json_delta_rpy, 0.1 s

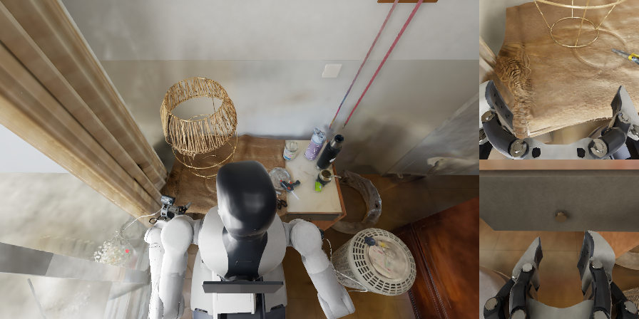R 140 -425 -60, 95 0 -32, 0 -100 1, 46. L 247 343 150, 92 -26 -29, -27 -96 0, 126. Camera -196 -3 1348, 50 1 -86, 1 -100 -1

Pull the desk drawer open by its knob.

{"right": {"position": {"x": 0.0, "y": -0.4, "z": 0.3}, "grip": 0.36}}
